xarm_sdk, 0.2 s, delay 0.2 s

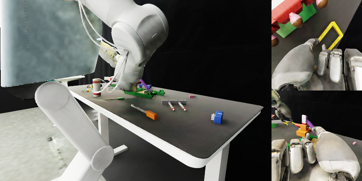R 427 -13 95, 83 48 29, 7 -60 80, 20, tips -35 -81 200, -31 -105 199, -18 -75 101, 2 -78 93, 20 -85 82. L 626 357 34, 21 53 -82, 93 -37 0, 20, tips -44 86 194, -44 115 195, -21 77 100, 0 79 94, 18 86 83. Camera -139 -683 200, 63 75 -19, 77 -64 0
right.set_servo_cartesian([427.2, -13.4, 94.9, 69.9, -32.1, 131.1])
right.set_gripper_position(176)
right.move_thumb(-35.2, -81.3, 200.1)
right.move_index(-31.0, -104.5, 198.5)
right.move_middle(-17.5, -75.4, 101.5)
right.move_ring(2.3, -77.6, 93.4)
right.move_little(20.0, -84.8, 81.7)
left.set_servo_cartesian([625.5, 357.4, 33.6, 180.0, -34.8, 68.5])
left.set_gripper_position(183)
left.move_thumb(-43.9, 85.6, 193.7)
left.move_index(-44.1, 114.7, 195.0)
left.move_middle(-20.6, 77.5, 100.0)
left.move_ring(-0.4, 79.2, 93.9)
left.move_little(17.9, 86.0, 82.7)

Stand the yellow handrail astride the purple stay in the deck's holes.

right.set_servo_cartesian([427.1, -13.3, 94.9, 69.8, -32.1, 131.2])
right.set_gripper_position(195)
right.move_thumb(-34.9, -82.1, 199.7)
right.move_index(-30.7, -103.8, 198.2)
right.move_ring(2.3, -77.5, 93.5)
left.set_servo_cartesian([626.6, 357.9, 25.4, 180.5, -35.4, 68.2])
left.set_gripper_position(170)
left.move_index(-44.1, 114.8, 195.1)
